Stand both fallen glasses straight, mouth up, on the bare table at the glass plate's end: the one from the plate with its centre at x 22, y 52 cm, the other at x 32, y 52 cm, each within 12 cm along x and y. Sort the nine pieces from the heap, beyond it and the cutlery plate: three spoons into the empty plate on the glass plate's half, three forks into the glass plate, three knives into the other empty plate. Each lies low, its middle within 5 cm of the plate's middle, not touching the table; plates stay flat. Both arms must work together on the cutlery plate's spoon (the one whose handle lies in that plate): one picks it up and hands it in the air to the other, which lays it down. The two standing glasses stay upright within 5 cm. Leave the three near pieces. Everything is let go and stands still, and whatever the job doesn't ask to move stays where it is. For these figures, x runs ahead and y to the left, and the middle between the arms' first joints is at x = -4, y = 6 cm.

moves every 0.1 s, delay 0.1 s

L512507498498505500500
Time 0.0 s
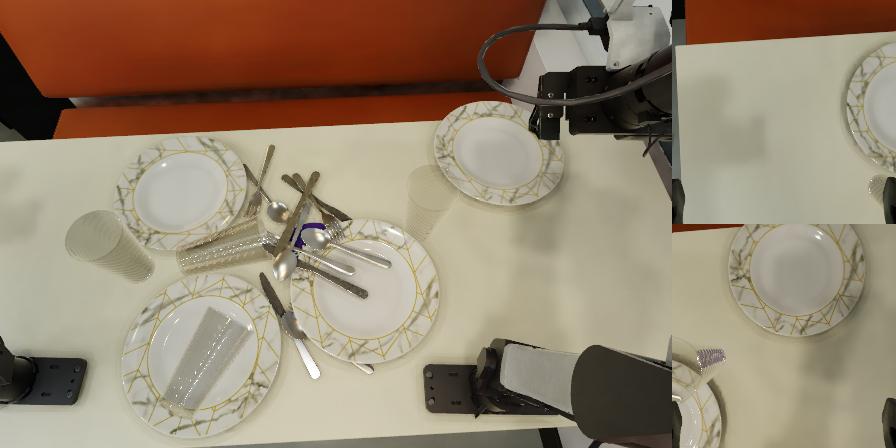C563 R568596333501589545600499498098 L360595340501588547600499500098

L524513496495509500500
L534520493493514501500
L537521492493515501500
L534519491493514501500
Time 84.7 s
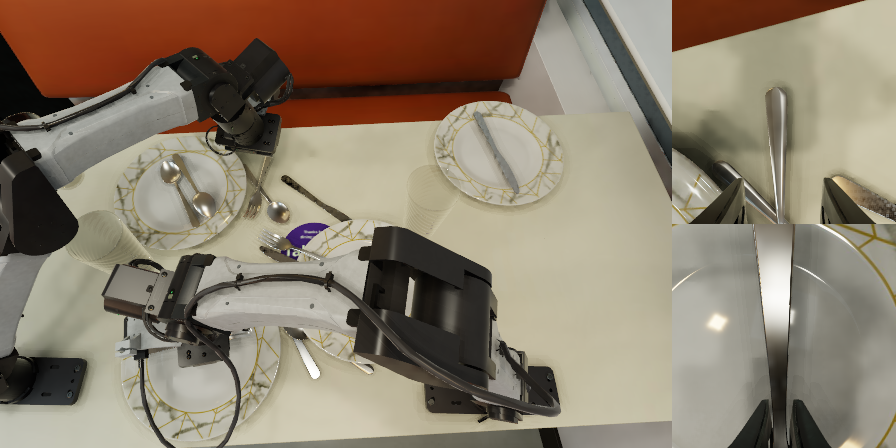C563 R444661282472596496479498598012 L461654371506594533598500482038

R511516490498497496490
R511514491498497496490
R512514490498497495490
R511513490498497495490
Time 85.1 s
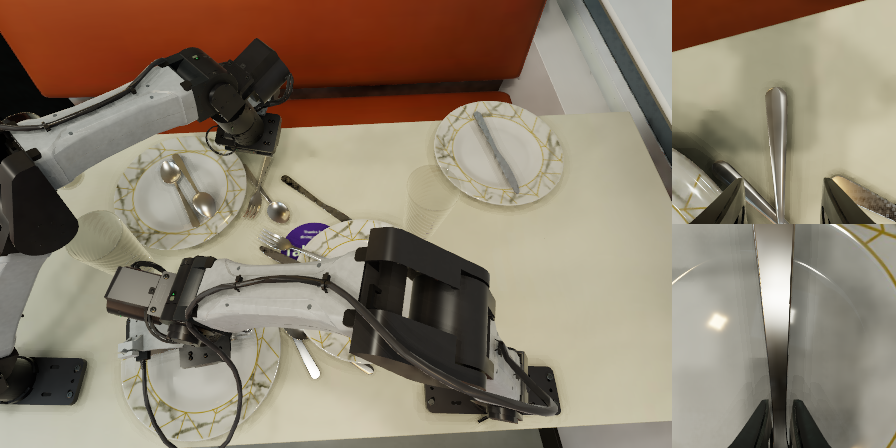C563 R444663281473596496478498598012 L461654371506594533598500482038

R509511492498497496490
R506507495498498497490
R504504498
R503501499
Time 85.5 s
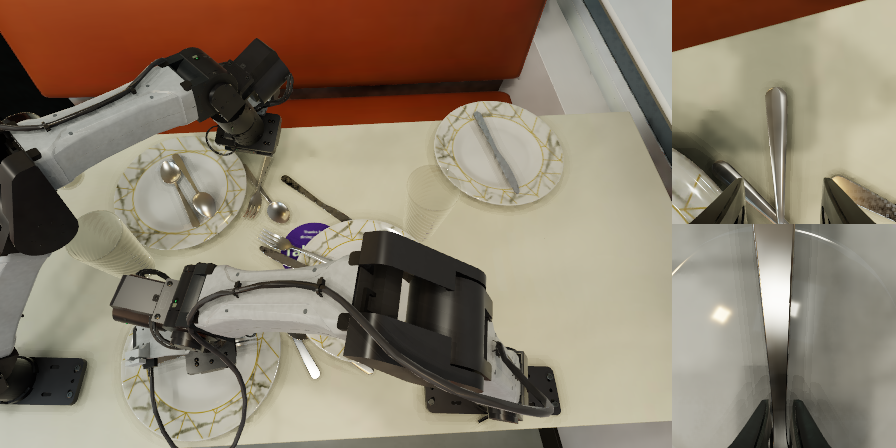C563 R446665280476597494476500597012 L461654371506594533598500482038

R502501500
hold
hold
hold
R500500501500500500515 L498511501
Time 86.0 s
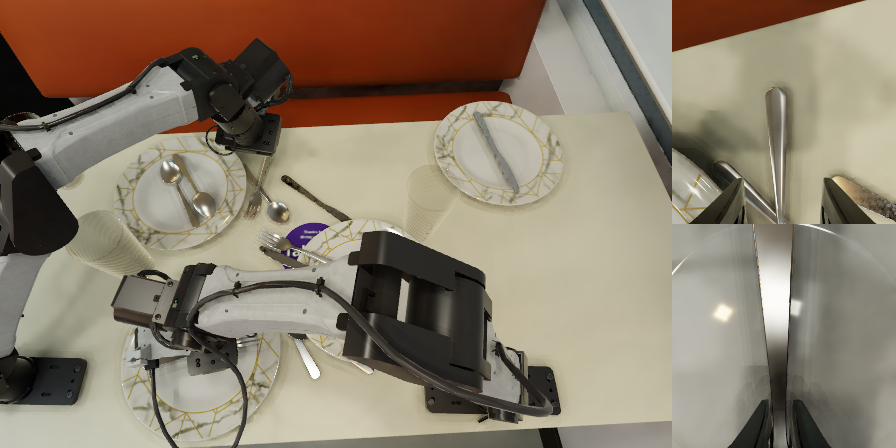C563 R446665279476597493476501597012 L461654371506594533598500482038

R500500501500500500515 L497522502500499500500
R500486501500500500512 L496528501
R500472501 L496528501499498500500
R500458504501502503500 L496525502
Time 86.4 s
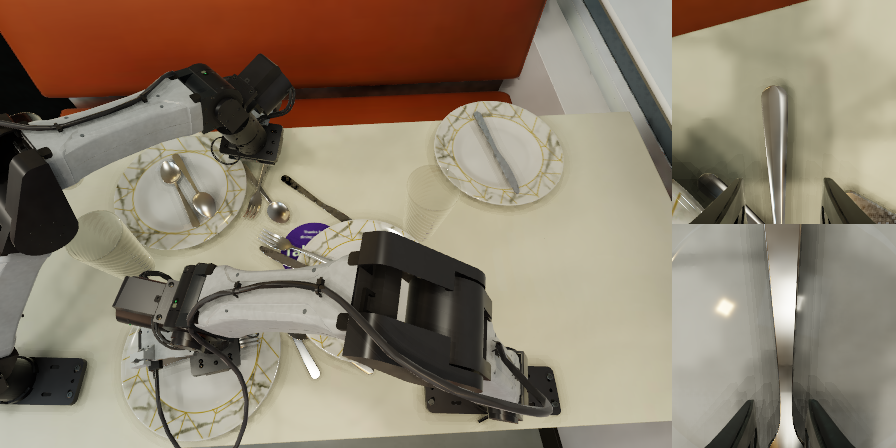C563 R449665279481598492476503597026 L461662371506594533598500482038

R496445508502504508500 L497524502
R495446509502504509500 L496519501
R503454515503508510500 L496511501
R514467520503512509500 L497504502
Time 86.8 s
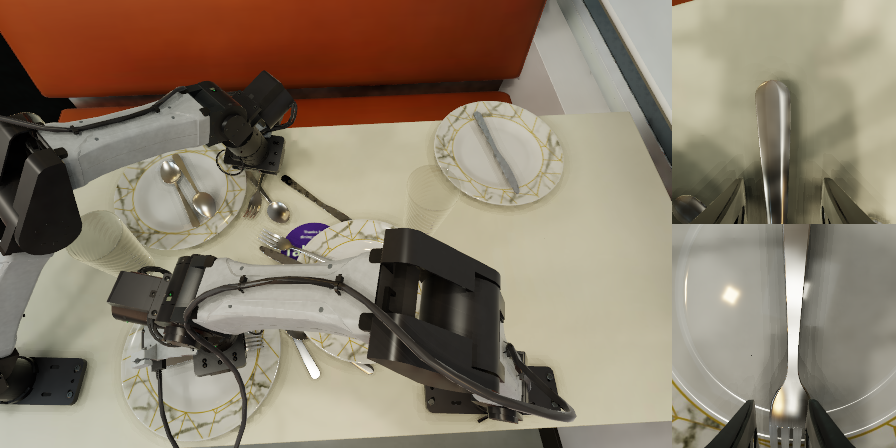C563 R453658278484598492476504597026 L460668370505594533598501482038

R527479524503515506500 L498502503
R532486526503516504505 L498502503
R534489526503516503505 L497502503
R533488526504516503500 L497502503
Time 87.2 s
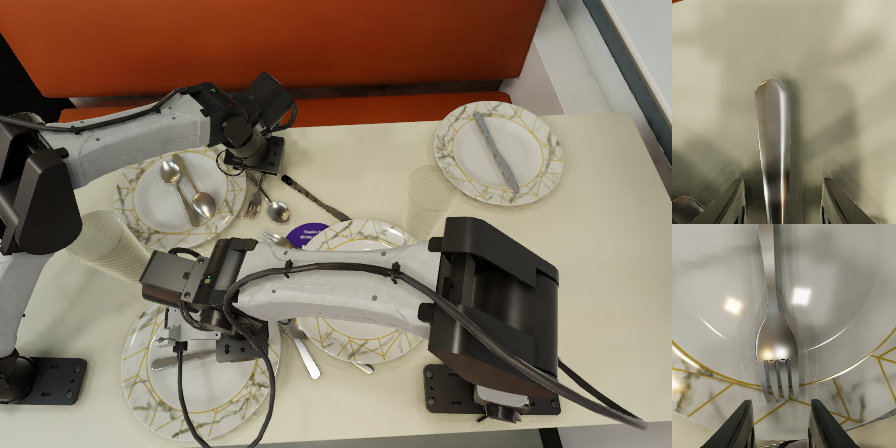C563 R463655282483598493487505599029 L460669370506594533598501482038

R532488527505517504506 L498502502
R533488527505517504506 L498502501
R533489527505516503500 L499502500
R534490527505516503506
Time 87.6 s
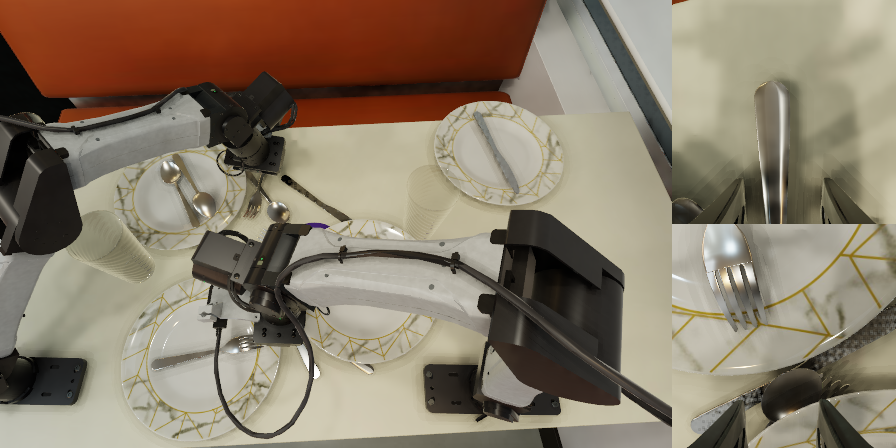C563 R476656288484599496501504600036 L461669371506594533598500482038

R535491527505516503506
R534492526505516503500
R533492526505515503500 L499502499500500500462
R535493526505515502500 L499502499500500500462
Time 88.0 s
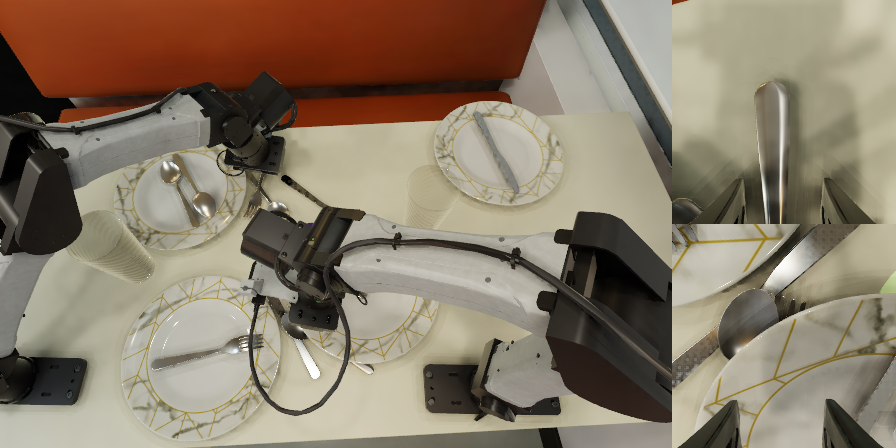C563 R489656293485599498516504599041 L461669371506594534598500483026

R534493526505515502500 L499502498499500501488
R534494524505514502500 L499502497499500501490
R535495523505513501500 L499502498499500501490
R524494517505509501500 L501492497499500501490
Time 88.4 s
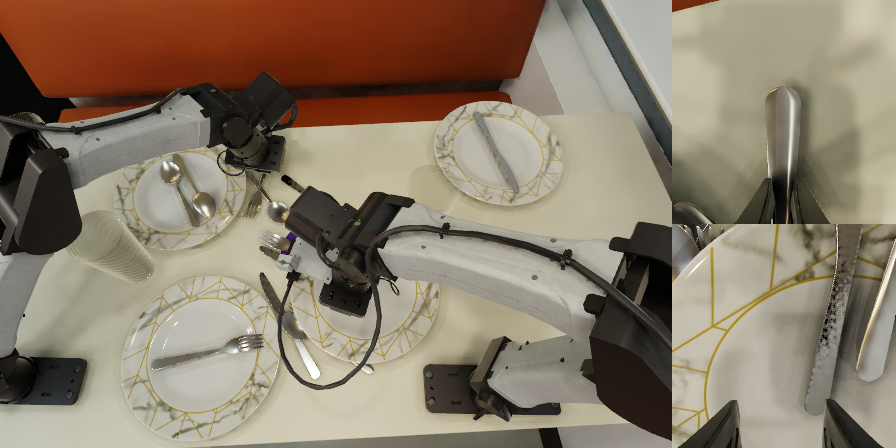C563 R502657300485599501533504594041 L461669371506594535599500483011

R512493512505504501500 L504482497
R505493508504502501500 L505471499
R504494507504502501500 L509463504502500497490
R504494507504502501500 L511459507504500495490
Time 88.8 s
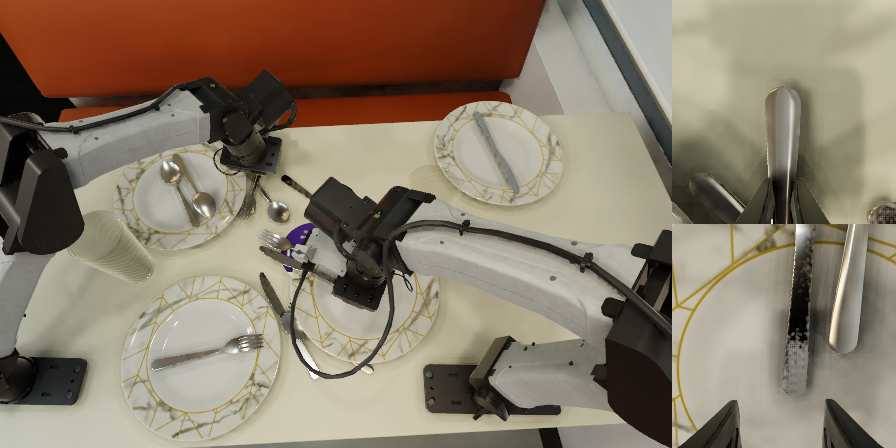C563 R504657301485599502536503593041 L458667368501596529599504483011

R503493507504502501500 L513458509506500494490
R503494506504501501500 L511465508506500495490
R502496504 L510466508506501496490
R501498502 L509467506505501496490
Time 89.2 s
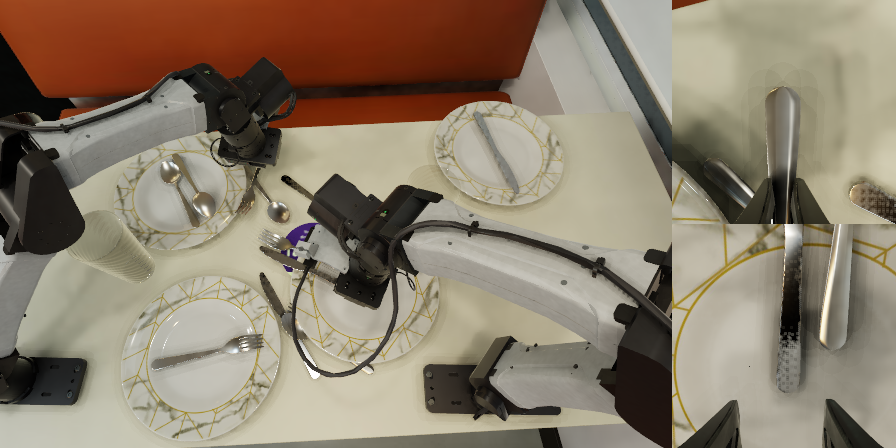C563 R504655302484599504536502593041 L459662368502596528599503484011

L511466508506501495490
L510468507506501496490
L510469506506501496490
L510470506505501496490
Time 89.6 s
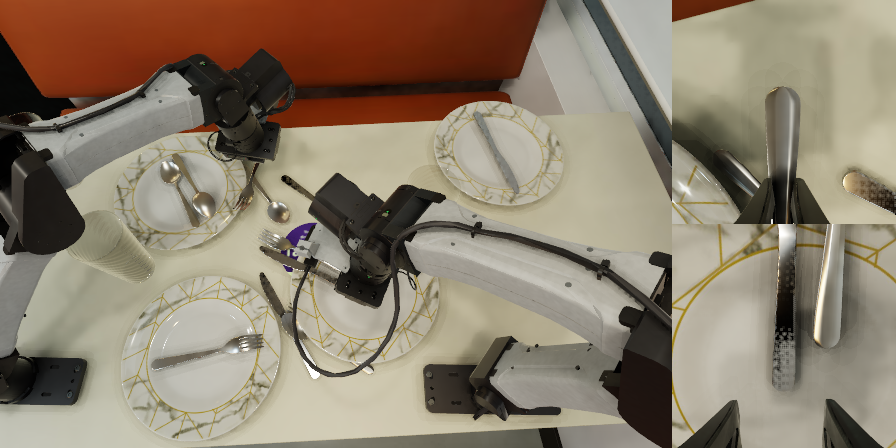C563 R504655302484599505537501593041 L459658369502596529599503484011

L509472505505501496490
L510475506506501496490
L509479505505501496490
L509479505505501496490
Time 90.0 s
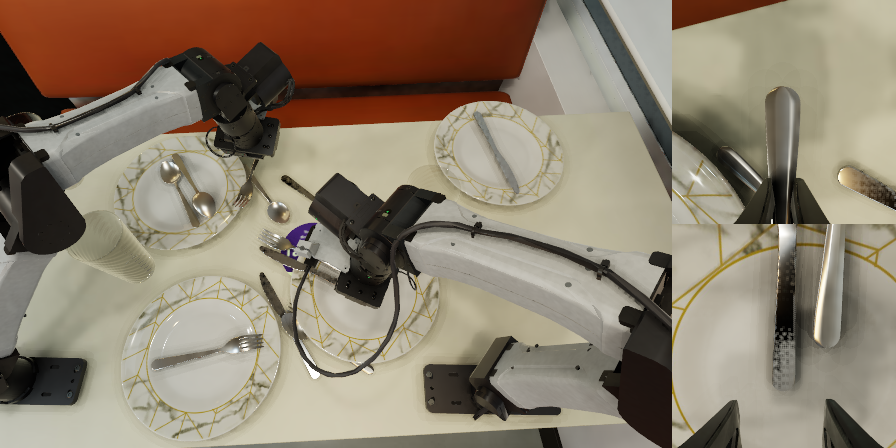C563 R505655302484599505537501593041 L459656369502596529599503484011

L509479505505501496490
L509479505505501496490
L508481504504501497490
L505485502503501498490
L503491501
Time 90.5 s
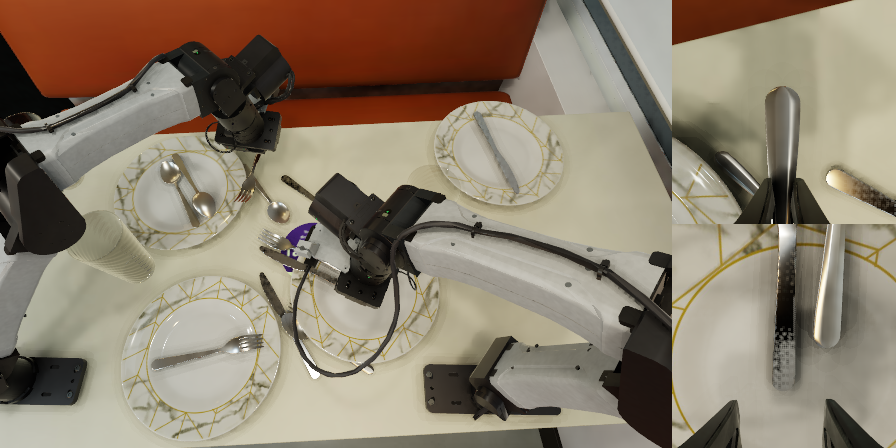C563 R505655302484599505537501593041 L461652370505595532599500483011

L500496500
L500496500
L499496501
L499496501
L499496501
L500496501
L500496501
L500496501
L500497501
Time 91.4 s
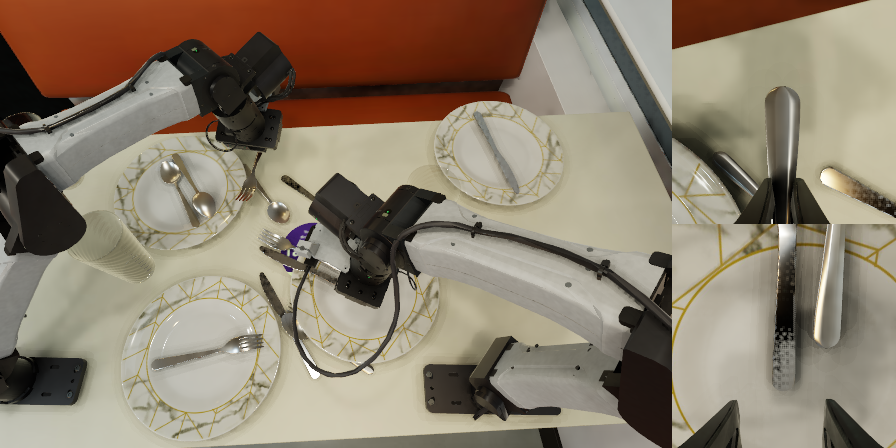C563 R505655302484599505537501593041 L462651370506594532599500483011

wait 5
R502510500500501500500 L498498485501505500490
R504519500 L496497471501510500490
R504522499499502500500 L493496457501514501490
R504521500 L494495453501516500490
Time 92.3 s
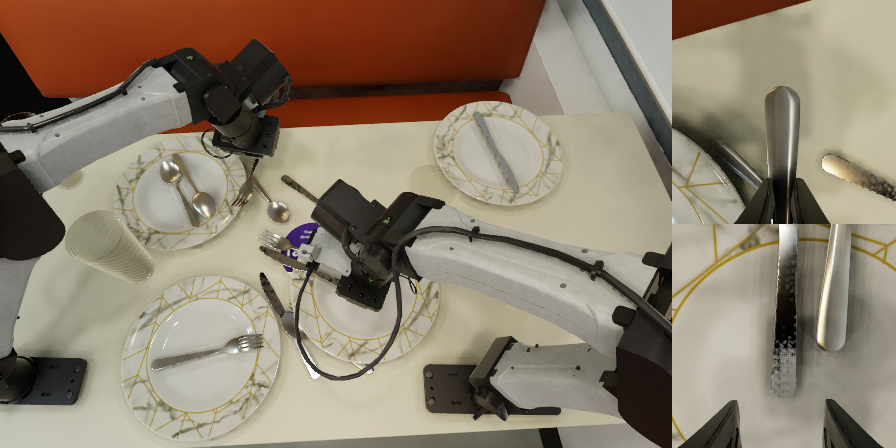C563 R505658302483598506537500593041 L461651366508594534598500478011

R503521501 L493499453500517501490
R503522500499502498500 L492504453499517501490
R503522499498501497500 L493507452498517501490
R502521500498501497500 L493507451498518501490
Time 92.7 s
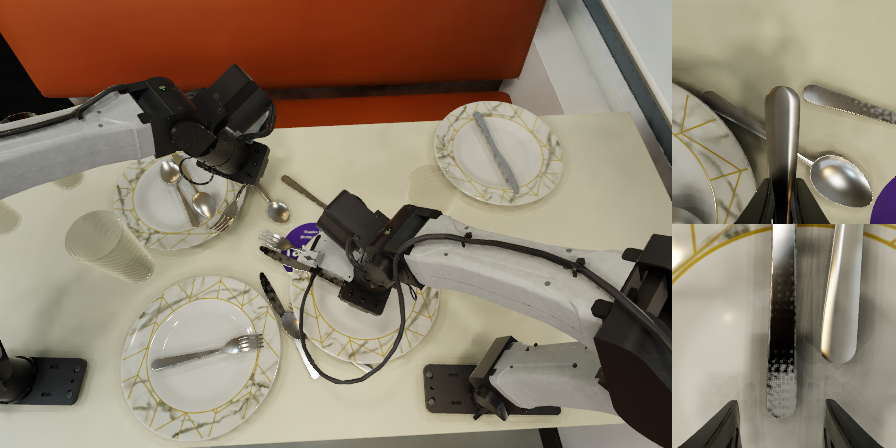C563 R506665302483598507537500593041 L459647350515592535592501460011

R501515500498501498500 L495507451498518500490
R502510499 L495507451499518500490
R501506500 L494508451499517500490
R501506500 L494510451498517500490
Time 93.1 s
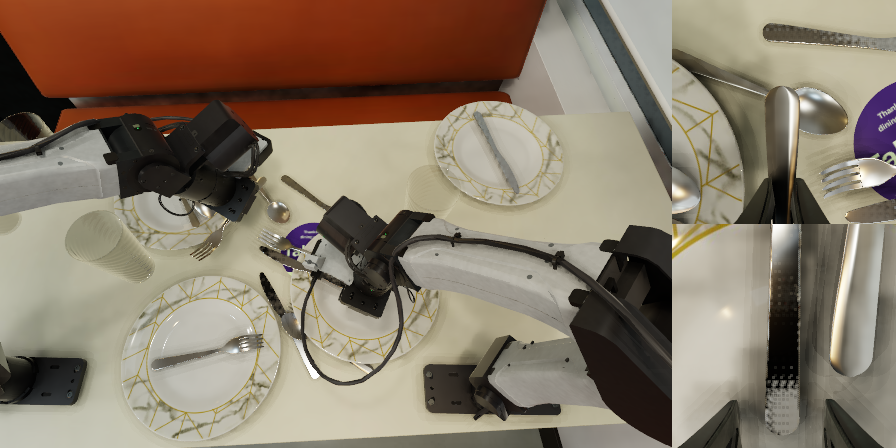C563 R506667302483598506537500593041 L458647335522592533583501444011

R501505500 L494510451498517500490
R501505500 L494511451498517501490
R501504500 L495511451498517501490
R500503501 L495512451498517500490
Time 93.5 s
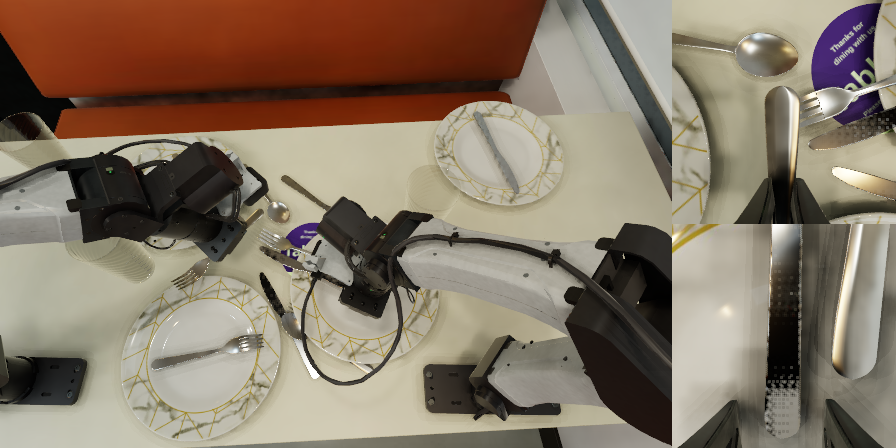C563 R506668302484599506537501593041 L457646322527591531573502432011

R500502501 L495512451498517500490
R500502501 L494513451498517500490
R500502501 L494514451498517500490
R500502501 L492515452498516501490
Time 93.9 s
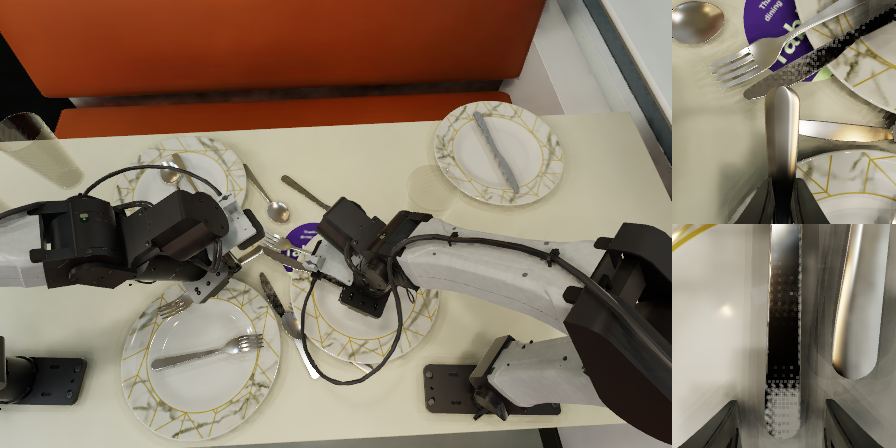C563 R506668302484599506538501593041 L457647305535590526557501418011

R500502501500501499460 L492517452498516501490
R500502501500501499460 L492518453498516501490
R501502500499501499483 L491519453498516501490
R501502499499500499489 L491522454498516501490
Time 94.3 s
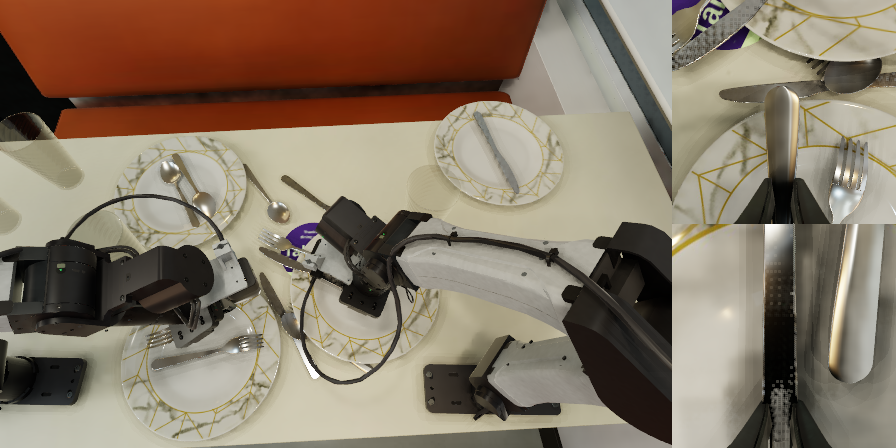C563 R506668302484598506538500592012 L456649290540589520542502409011

R501502499499500499489 L491525454498516501490
R501502499499500499489 L490526458498514502490
R501493499 L490534472497509503490
R502483499 L491540485497505503490
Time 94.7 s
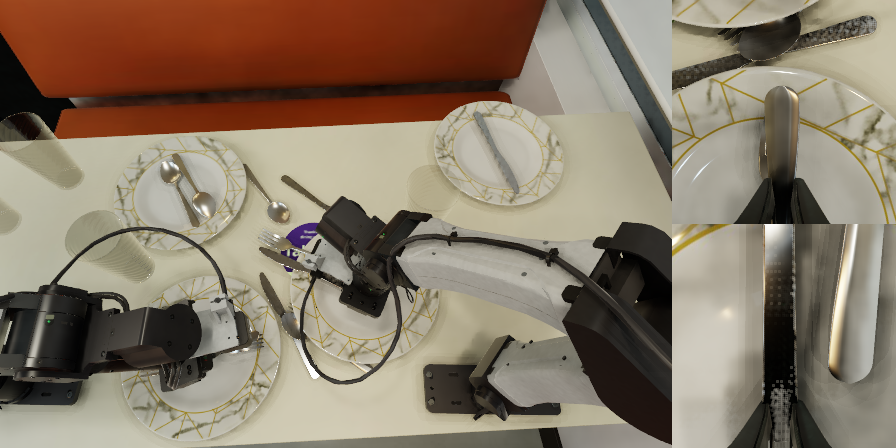C563 R506668302484598506538500592012 L456652278545588514528502404011

R500473500 L490535493498502504490
R495466504502500502490 L487531494498502507490
R491464508504500505490 L488524495498501506490
R489466510505500506490 L490520496498501505490
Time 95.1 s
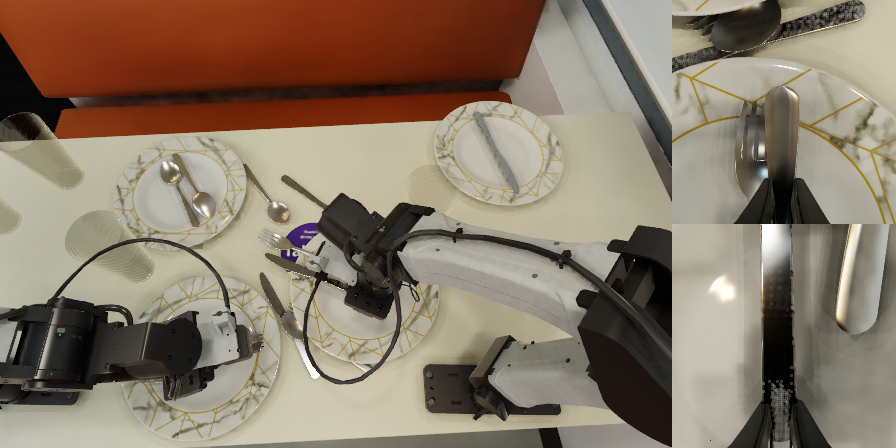C563 R509664300490599502538503592012 L456657276547587513526501403011

R490472509505500506490 L489520496498501506490
R491475508504500505490 L489520496497501506490
R492475507504500504490 L491516497498501505490
R491474508504500505490 L495510497498501503490
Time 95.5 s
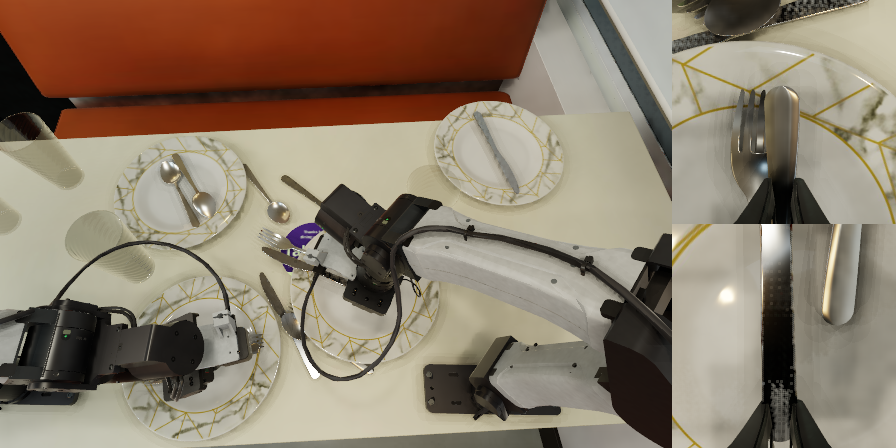C563 R508660300489599502539502592012 L454660276544589513526501403011

R491474508504500505490 L499504499
R491474507504500505490
R491475507504500505490
R492477507504500505490
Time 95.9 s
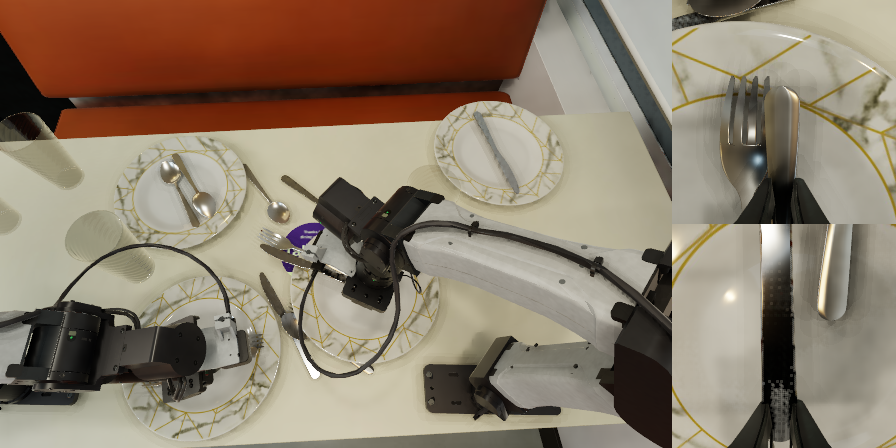C563 R508657301489599502539502592012 L453662275542590511525500403011

R492480506504500505490
R493482506504500505490
R493483506504500505490
R493483506504500505490
R493483506504500505490
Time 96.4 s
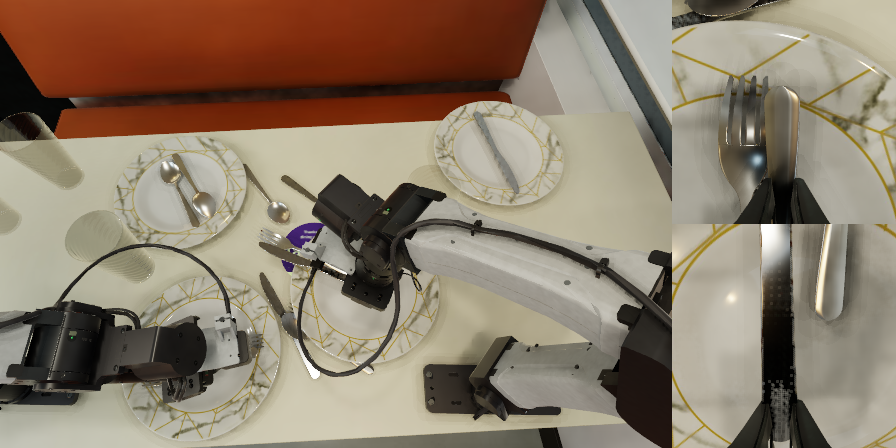C563 R508655301489599503539502592012 L453662275542590511524500403011

R494486505503500504490
R496492503502500502490
R499498501
hold
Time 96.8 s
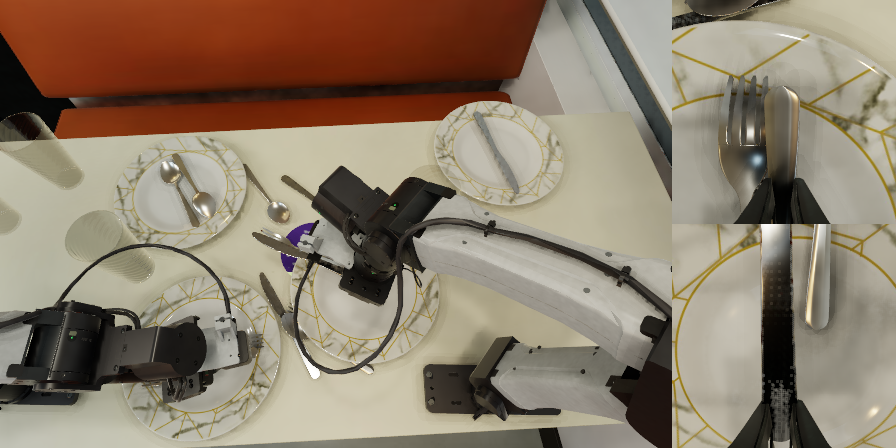C563 R506651302485599506539501592012 L453662275542590511524500403011

hold
R509488503500502501490 L500500500500500500515
R518477507500504501490 L500500500500500500515
R514478508501503502490 L500500500500500500512
R517470511502502503490 L500485500
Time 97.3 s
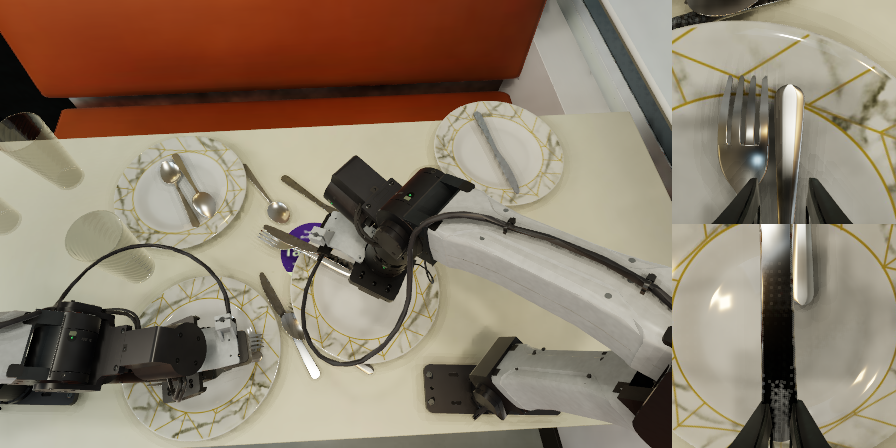C563 R510647304486599506543501590012 L453662275542590511524500403025

R527463511500503501490 L500470500
R534455517501505503490 L506454508500503498500
R534453522503505504490 L519439517501506493500
R531466521501504503490 L523454528501510493500
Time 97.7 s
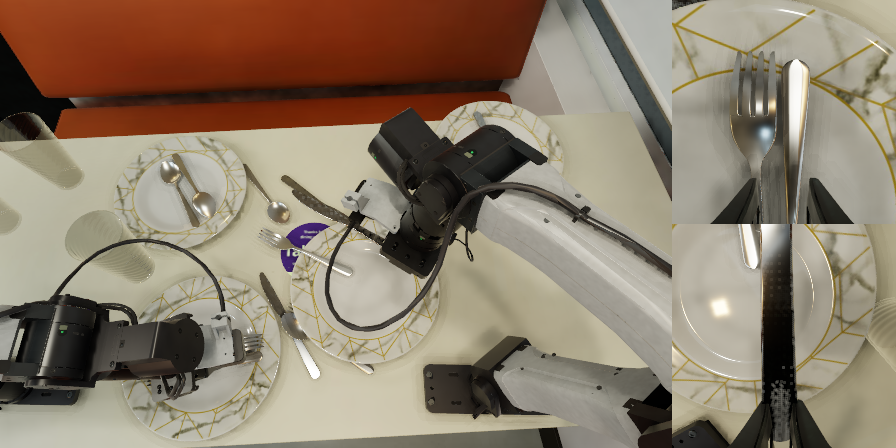C563 R522634308487599508553500585012 L451657276536593510524501403025

R528476520500503503490 L522474533501515495500
R526483519499502502490 L518490535500518499500
R514492513 L512496521500516500500
R514497516497500502490 L514496520500517500512
